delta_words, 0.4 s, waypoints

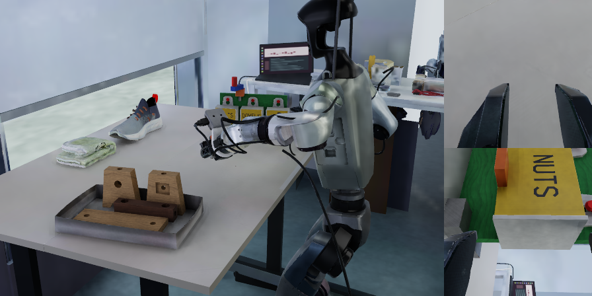R 243 479 1667, -76 4 65, -4 -100 2, 67. L -36 432 1198, -41 51 76, 88 0 48, 24. Camera 549, 0 33 94, 100 0 0

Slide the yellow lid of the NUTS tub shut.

R right 7 up 11 near 23 tipaway 1 open 1 L right 0 tipaway 0 close 1
